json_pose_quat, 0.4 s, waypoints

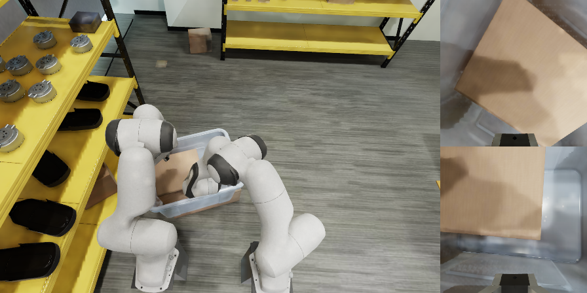R 400 96 316, 9 16 -98, 41 -91 -11, 0. L 501 306 379, -21 -19 -96, 82 -56 -7, 0. Camera -164 -13 1559, 55 1 -84, 5 -100 2
{"right": {"position": [0.400, 0.096, 0.316], "rotation": [0.068, -0.974, -0.206, -0.060], "gripper": 0.000}, "left": {"position": [0.501, 0.306, 0.379], "rotation": [0.034, 0.874, 0.465, -0.137], "gripper": 0.000}}

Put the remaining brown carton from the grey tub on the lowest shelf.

{"right": {"position": [0.394, 0.107, 0.275], "rotation": [0.098, -0.974, -0.202, -0.045]}, "left": {"position": [0.624, 0.239, 0.341], "rotation": [-0.014, 0.967, 0.255, 0.014]}}
